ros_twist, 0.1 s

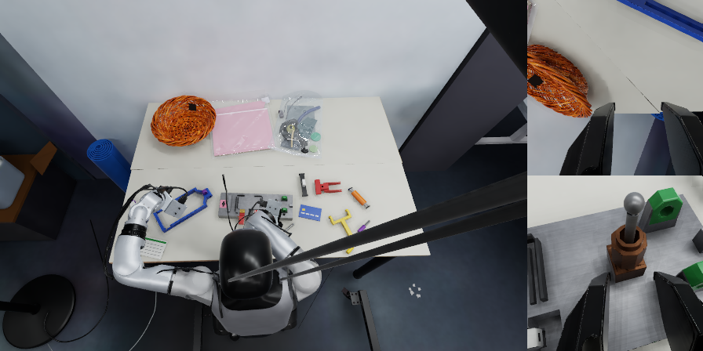R 307 -83 43, 77 -30 -56, -35 -94 1, 27. L 337 303 172, 57 7 -82, -66 62 -42, 28. Camera -104 -33 1046, 49 -1 -87, -5 -100 -2

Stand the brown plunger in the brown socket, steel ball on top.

right_twist: {linear: {x: -0.006, y: 0.006, z: -0.005}, angular: {x: 0.00, y: 0.00, z: 0.00}}
right_gripper: {position: 0.026}
left_twist: {linear: {x: 0.000, y: 0.000, z: 0.000}, angular: {x: 0.00, y: 0.00, z: 0.00}}
left_gripper: {position: 0.028}
